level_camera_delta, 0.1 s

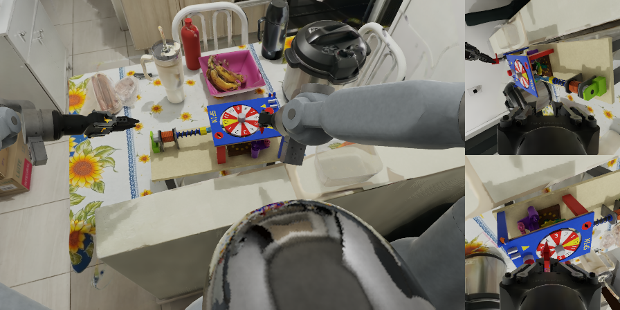R 84 657 512, -21 78 59, -96 -27 2, 10. L -262 650 501, 79 48 38, -56 82 14, 28. Camera 1019, 0 85 53, 100 0 0

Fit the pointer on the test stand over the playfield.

R462501505499477488490 L500499500500500499500
